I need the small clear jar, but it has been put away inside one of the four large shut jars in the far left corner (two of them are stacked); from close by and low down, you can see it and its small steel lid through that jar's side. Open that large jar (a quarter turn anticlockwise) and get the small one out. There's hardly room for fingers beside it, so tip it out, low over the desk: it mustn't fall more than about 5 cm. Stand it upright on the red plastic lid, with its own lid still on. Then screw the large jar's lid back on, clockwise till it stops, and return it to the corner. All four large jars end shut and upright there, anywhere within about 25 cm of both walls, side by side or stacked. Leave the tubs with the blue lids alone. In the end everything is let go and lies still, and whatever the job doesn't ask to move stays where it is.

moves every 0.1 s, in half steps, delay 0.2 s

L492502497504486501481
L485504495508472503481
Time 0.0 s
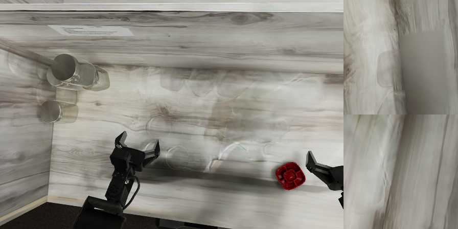C582 R594674231487559580598498518107e574614110 L453677238517560578597501477107e431612115

L488510487508466501485e522490486
L488508485508466501500e507492492
L490510486508470503500
L489510488508468501500
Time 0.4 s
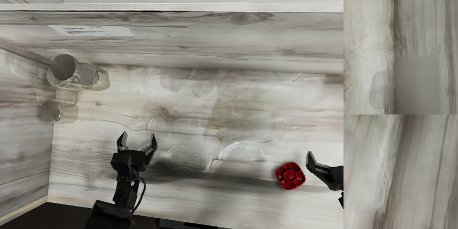C582 R594674231487559580598498518107e574614110 L448677237495553585600505503088e437611114

L489510488508466501500e520508503
L489508490510466501500e506512508
L492506493510470501500
L490506492510468501500
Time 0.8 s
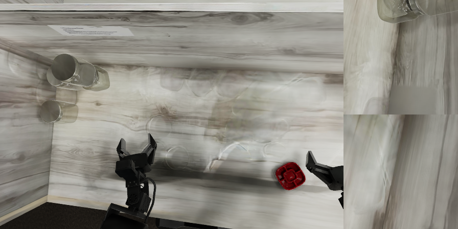C582 R594674231487559580598498518107e574614110 L445678235475548584597506525088e441612114

L487506493510466501500e515524518
L489506494510468501500e500530525
L492504497509470503500
L491506497509468503500
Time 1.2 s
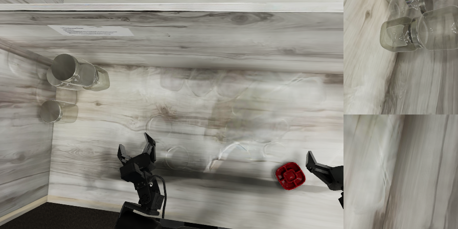C582 R594674231487559580598498518107e574614110 L441679232454541579587505549088e444616117

L497504501506482500500e484526526
L499502502506486500500e481524525
L492498499509480503500
L496502501508480501500
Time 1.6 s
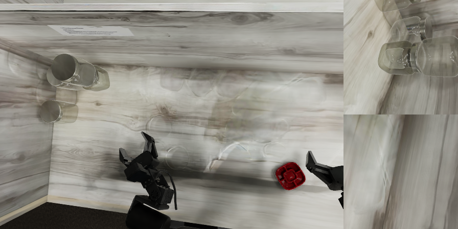C582 R594674231487559580598498518107e574614110 L439680231440537571577504563088e445621122

L494504498506478500500e500526530
L491504497508476503500e492530535
L494502504508484503500
L500500506504492499500
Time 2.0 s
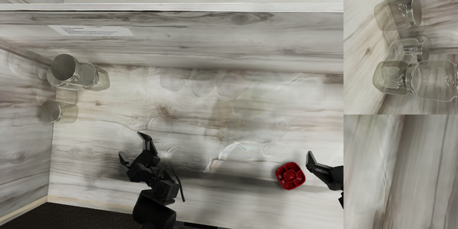C582 R594674231487559580598498518107e574614110 L436680229427532561564501577088e445625126

Le495506509
Le489504507
hold
hold
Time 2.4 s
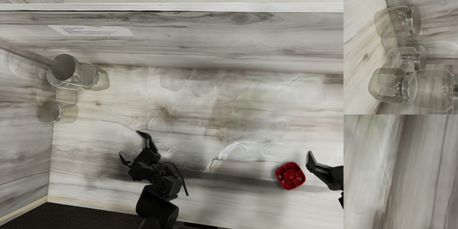C582 R594674231487559580598498518107e574614110 L436680230426531559562500578088e445627129

hold
hold
L482476528494504494519
L464452555488508487519
L450430569489508488514e416502521
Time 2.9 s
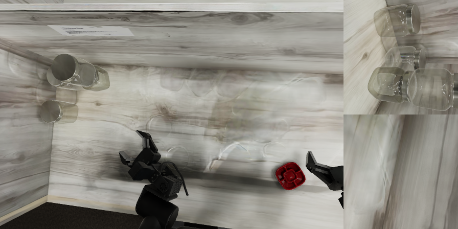C582 R594674231487559580598498518107e574614110 L436680232427535559563501577092e441627130

L449432567488508487500e411508537
L452426576491510488500
L450424576491508488500
L449426573489508488500
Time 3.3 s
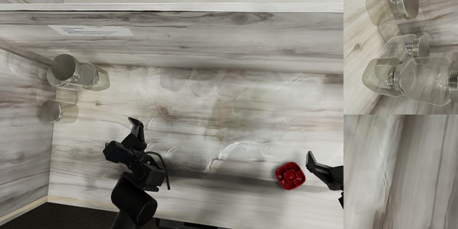C582 R594674231487559580598498518107e574614110 L427669245436550559568502573107e430628135

L446422576491508488500
L443422578491506488500
L443422578491506488500
L441420579493506489500
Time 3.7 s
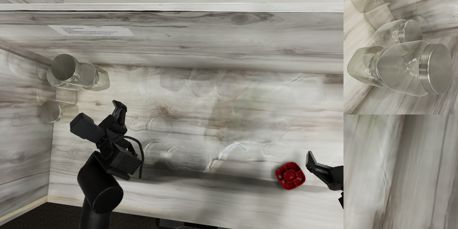C582 R594674231487559580598498518107e574614110 L419658258447564556573502568107e422632148

L441422579493506489500
L458446553
L479472524e518510534
L499496504
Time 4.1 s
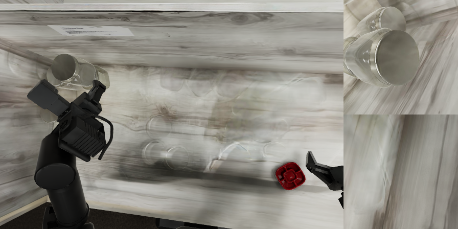C582 R594674231487559580598498518107e574614110 L409645271454570555577500564107e419636166

Le496498499
Le475490493
Le463486489
Le466486488
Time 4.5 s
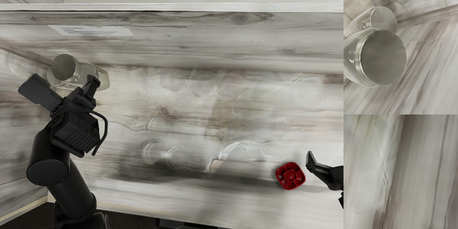C582 R594674231487559580598498518107e574614110 L409645271454570555576499565107e424638170

Le466488488
Le466488488
Le464486487
Le464486487
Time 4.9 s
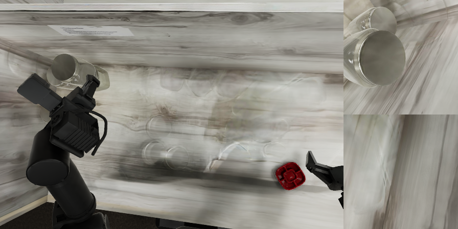C582 R594674231487559580598498518107e574614110 L410645271454570555577500564107e424638170

Le462486489
Le462486489
L482512521
L466526541
L457530549
L460526547e467488522
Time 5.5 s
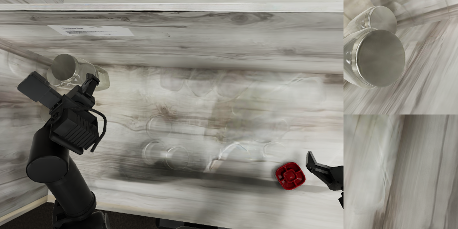C582 R594674231487559580598498518107e574614110 L406648275454571554576500565107e422638172

L463524544e469488523
L470520538
L477516530
L483510526
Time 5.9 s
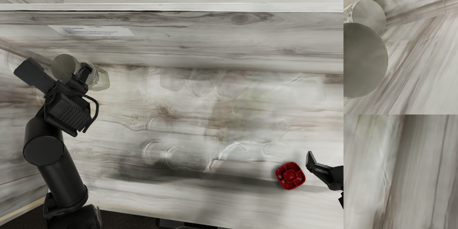C582 R594674231487559580598498518107e574614110 L398654284454571554576500565107e418636178

L485506520
L488502517
L491502514
L493502514
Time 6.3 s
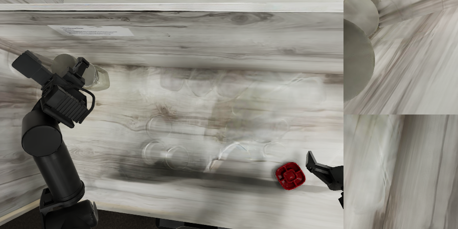C582 R594674231487559580598498518107e574614110 L395655287454571554576500565107e416635180

L493502513
L492502512
L492502512
L495500509
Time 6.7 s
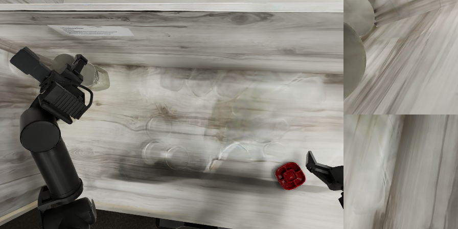C582 R594674231487559580598498518107e574614110 L393656290454571554576500565107e415634182

L499498504e507504505
Le508504501
hold
hold
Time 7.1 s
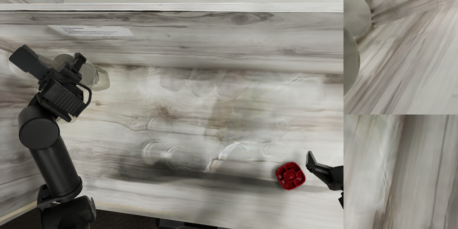C582 R594674231487559580598498518107e574614110 L393656290454571554576500565107e415634183

hold
L501500503502500501460
L501500503502500501460
L503502499500502500460
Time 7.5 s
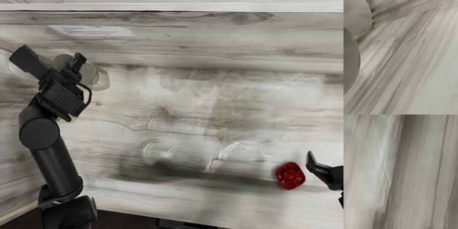C582 R594674231487559580598498518107e574614110 L393656291454570554576500565099e416634183

L501502498498502499460
L501502498500500500460
L498502499500500500460
L476486502
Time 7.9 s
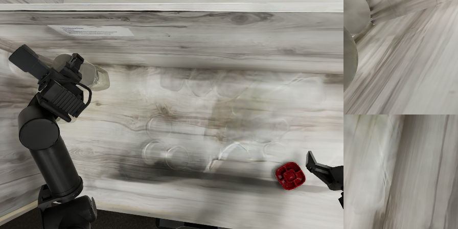C582 R594674231487559580598498518107e574614110 L393655291454570555576500565086e415634183

L450470504
L427472504
L420482506
L429494503
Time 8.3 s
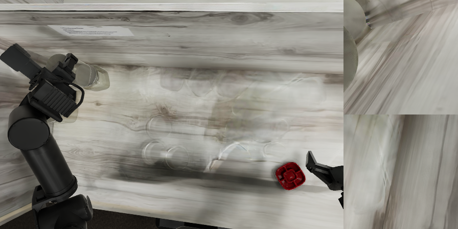C582 R594674231487559580598498518107e574614110 L386653291455571555577499564086e411632184

L434494500
L442496501
L447496500
L458496500
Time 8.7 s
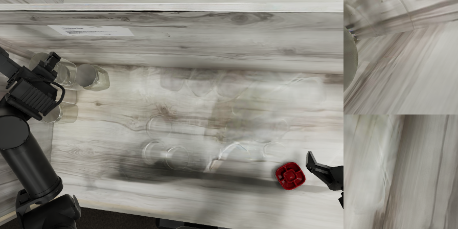C582 R594674231487559580598498518107e574614110 L372652292455570555577499564086e405628184

L465494498
L475502500
L481508500
L487510500
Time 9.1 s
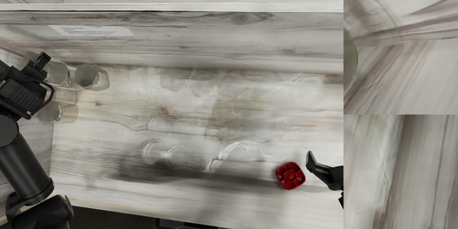C582 R594674231487559580598498518107e574614110 L367652292455570555577499564086e402626184

L490510499
L491510501
L489510500
L492506499
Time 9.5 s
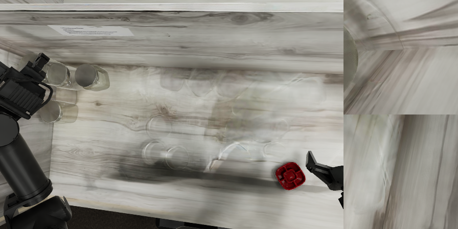C582 R594674231487559580598498518107e574614110 L365655292455570555577499564086e401626184

L494502498
hold
hold
hold
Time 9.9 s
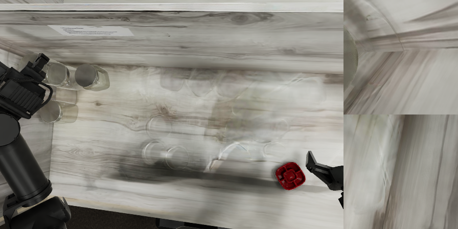C582 R594674231487559580598498518107e574614110 L364655292455570555577499564086e401625183

L498502499499498502522
L498502499500498500522
L503502499500500500519
L502498501500500500507
L521492478
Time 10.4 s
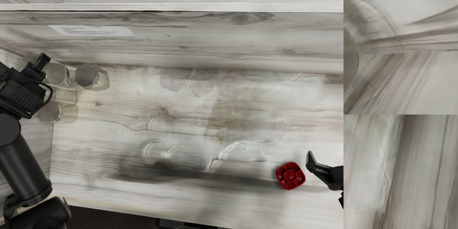C582 R594674231487559580598498518107e574614110 L364656292454570554576500565107e402626183

L539486456
L536492458
L537496456
L545494450
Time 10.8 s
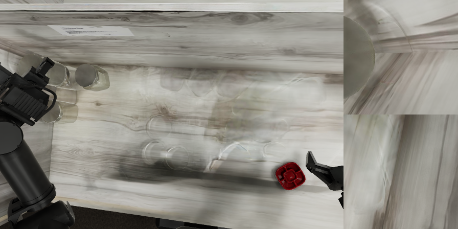C582 R594674231487559580598498518107e574614110 L369654286454570554576500565107e404628178

L541496457
L548512472
L558524484500498500500
L567532490
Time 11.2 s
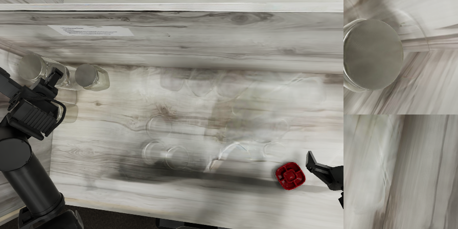C582 R594674231487559580598498518107e574614110 L377653278453570554576500565107e409632172

L565534495501498498500
L566536498500496500500
L566536500
L546522501
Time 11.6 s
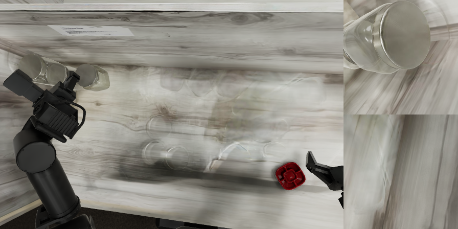C582 R594674231487559580598498518107e574614110 L390660277452570553574500567107e416635169

L534518501501498498500
L532516500e502500494
L536518500e498498495
L524516498
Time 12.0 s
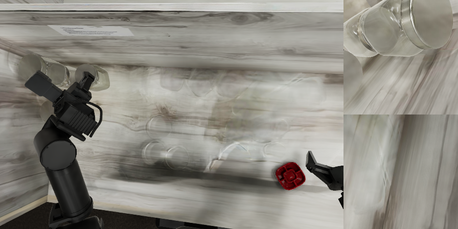C582 R594674231487559580598498518107e574614110 L398664278452570553573499568107e421637168

L517512500
L515510499
L515508501498498499500
L515508501e493498502
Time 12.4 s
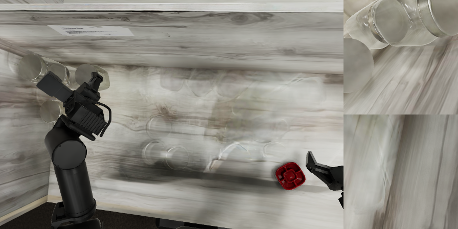C582 R594674231487559580598498518107e574614110 L402667277452570553573500568107e421637167

L514506503e487496500
L512506502
L507506498
L503502499
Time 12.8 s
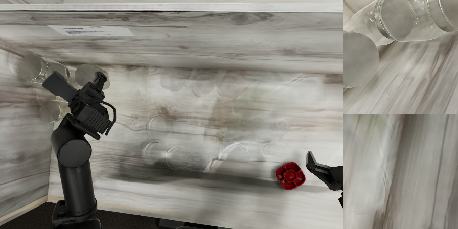C582 R594674231487559580598498518107e574614110 L405668278452570552573499568107e421637167

hold
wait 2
L488524515
L476546527
L472550531
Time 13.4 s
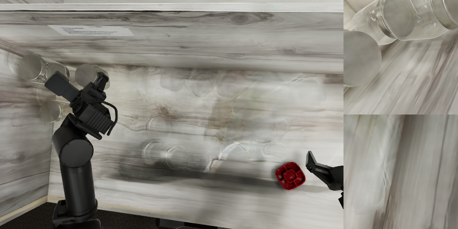C582 R594674231487559580598498518107e574614110 L404672279452570552573500568107e420637168

L472540532
L474534531
L477528528
L484520522
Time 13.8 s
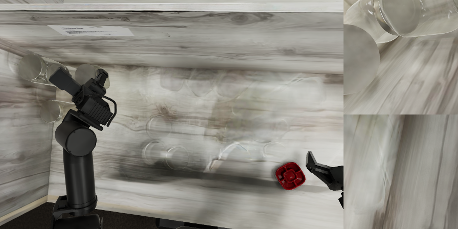C582 R594674231487559580598498518107e574614110 L398681285452571552573500568107e419636172

L485514518e484494516
L486510516e484494516
L486508516
L491506514
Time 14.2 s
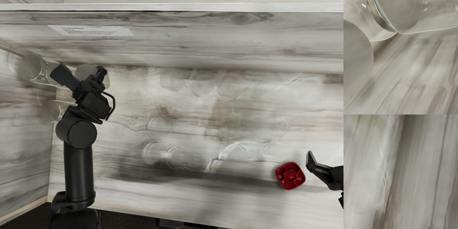C582 R594674231487559580598498518107e574614110 L396684287452571552573500568107e418636175

L491504514
L492504512
L490502511
L492502512
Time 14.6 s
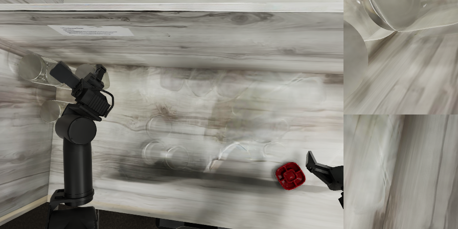C582 R594674231487559580598498518107e574614110 L394686289452571552573500568107e417636177

L495500509
L498498506
L499496504
L497496503
